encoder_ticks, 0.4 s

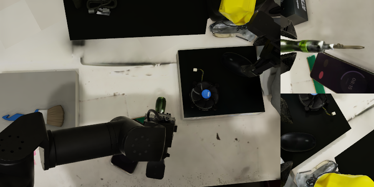R joints -33 -60 47 -100 -29 58 35, 441 -343 155, 20 22 -95, 75 -66 0, 80. L joints -61 19 -109 -96 -62 -10 -63, 320 -44 76, 28 -10 -96, 34 94 0, 31. Camera 214 40 1117, 19 -4 -98, -20 -98 0
1667,1361,2578,911,1722,2707,2450,80,1357,2266,811,954,1344,1931,1331,31

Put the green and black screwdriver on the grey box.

1667,1361,2578,911,1722,2707,2450,79,1367,2347,844,897,1370,1999,1286,0
